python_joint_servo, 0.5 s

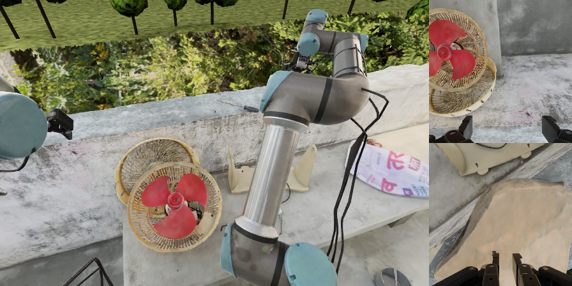R joints 54 -46 41 -99 -84 -3, 778 -619 483, 26 -6 -96, 52 85 9, 20. L joints 72 -125 113 -103 -82 -17, 374 307 600, 44 0 -90, -1 100 0, 88. Camera -121 -1 937, 74 -17 -65, -23 -97 0
right.servo_j([0.937, -0.811, 0.708, -1.721, -1.465, -0.060])
right.gripper.move(0.020)
left.servo_j([1.263, -2.189, 1.971, -1.791, -1.440, -0.292])
left.gripper.move(0.088)

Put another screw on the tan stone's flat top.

right.servo_j([0.938, -0.817, 0.701, -1.702, -1.455, -0.102])
